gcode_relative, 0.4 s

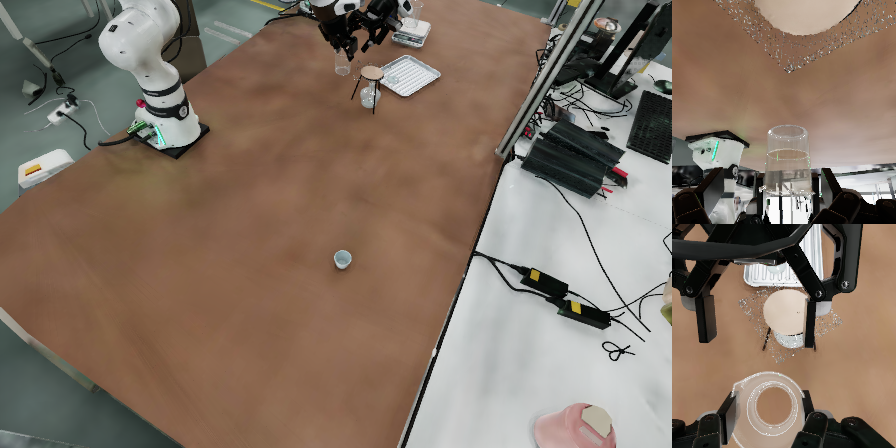R 392 -127 241, 13 43 -89, 96 -27 1, 53. L 397 -72 245, -24 -75 -61, 95 -31 1, 82. Camera 858 -1137 869, -22 53 -82, 88 47 7

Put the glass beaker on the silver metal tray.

T1 G91 G1 X0.0 Y0.0 Z0.0 A0.0 B0.0 C0.2 S13.4
T2 G91 G1 X0.1 Y0.3 Z0.5 A0.0 B-0.2 C-0.1 S81.7
